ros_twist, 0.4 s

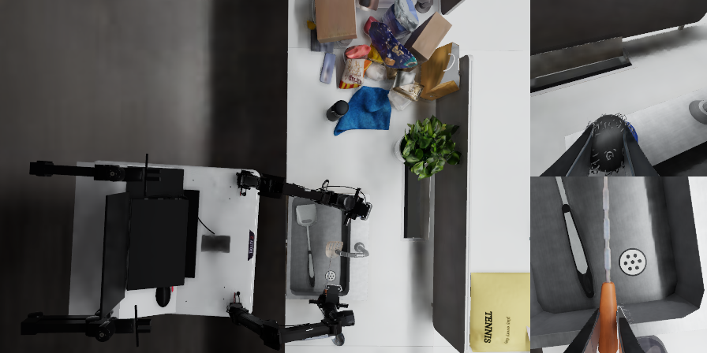R 398 -175 114, -2 39 -92, 99 -10 -7, 17. L 535 200 158, 84 -26 -48, -30 -95 -1, 28. Camera 67 349 2000, 2 -1 -100, 100 6 1

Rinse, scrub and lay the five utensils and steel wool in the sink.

right_twist: {linear: {x: 0.001, y: 0.001, z: -0.001}, angular: {x: 0.00, y: 0.00, z: 0.00}}
right_gripper: {position: 0.000}
left_twist: {linear: {x: 0.000, y: -0.007, z: -0.002}, angular: {x: 0.00, y: 0.01, z: -0.01}}
left_gripper: {position: 0.000}
